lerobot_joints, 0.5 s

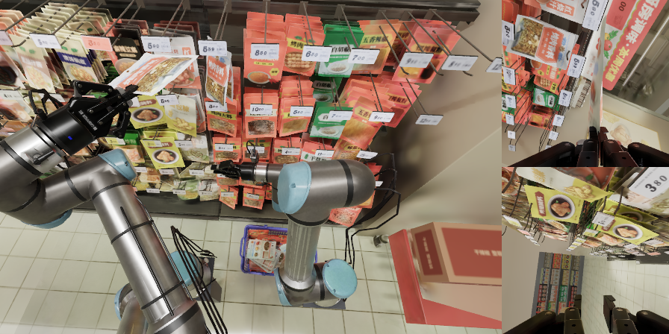R joints 99 -66 135 -214 -20 -129, 378 192 1097, 13 97 -20, 9 -21 -97, 28. L joints 126 -123 109 -166 -163 -292, 253 295 1596, 80 -60 0, 22 30 93, 4. Camera -129 43 1941, 53 1 -85, 5 -100 2
{"right_j1.pos": 99.4, "right_j2.pos": -66.5, "right_j3.pos": 134.8, "right_j4.pos": -214.0, "right_j5.pos": -20.2, "right_j6.pos": -129.3, "right_grip.pos": 31, "left_j1.pos": 126.3, "left_j2.pos": -123.3, "left_j3.pos": 108.8, "left_j4.pos": -165.6, "left_j5.pos": -163.1, "left_j6.pos": -291.9, "left_grip.pos": 4}

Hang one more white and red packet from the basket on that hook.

{"right_j1.pos": 109.7, "right_j2.pos": -56.1, "right_j3.pos": 147.1, "right_j4.pos": -206.9, "right_j5.pos": -23.6, "right_j6.pos": -125.2, "right_grip.pos": 32, "left_j1.pos": 126.3, "left_j2.pos": -123.3, "left_j3.pos": 108.8, "left_j4.pos": -165.6, "left_j5.pos": -163.1, "left_j6.pos": -291.9, "left_grip.pos": 0}
